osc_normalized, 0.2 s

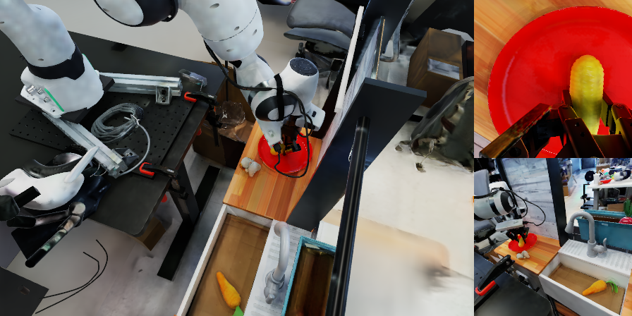R 573 183 123, 0 0 -100, -67 74 0, 31. Camera 625 -376 914, -20 50 -84, 93 37 0

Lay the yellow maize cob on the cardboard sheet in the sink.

[-0.004, -0.053, 0.200, 0.002, 0.003, -0.203, 1.00]
